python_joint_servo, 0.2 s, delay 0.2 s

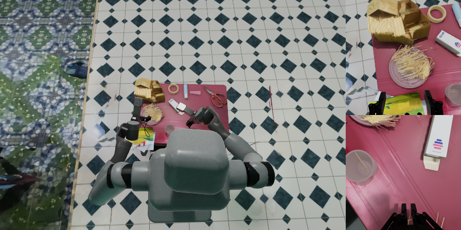R joints 16 22 -46 -88 -4 62 33, 356 -56 73, 14 27 -95, 81 -58 -5, 8. L joints 18 31 11 -124 -50 60 32, 364 233 188, 56 -9 -83, -16 -99 0, 70. Camera -26 57 1344, 32 -1 -95, -1 -100 0
right.servo_j([0.274, 0.382, -0.804, -1.537, -0.076, 1.085, 0.581])
right.gripper.move(0.008)
left.servo_j([0.312, 0.537, 0.200, -2.160, -0.875, 1.045, 0.554])
left.gripper.move(0.070)

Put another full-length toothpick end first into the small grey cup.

right.servo_j([0.351, 0.173, -0.602, -1.191, -0.778, 1.187, 1.064])
right.gripper.move(0.007)
